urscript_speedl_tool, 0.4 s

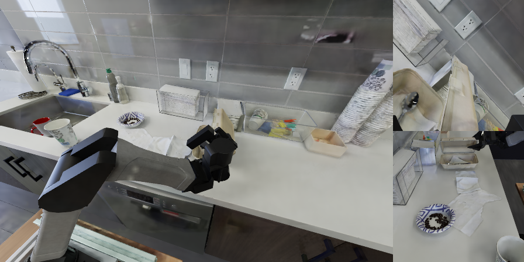R 120 358 423, 9 -1 100, 69 -72 -7, 43. Camera 482, 2 61 80, 100 -3 0

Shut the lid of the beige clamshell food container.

speedl(in_tool([-0.002, -0.002, -0.001, 0.00, -0.01, 0.00]), a=5)
rq_move(108)
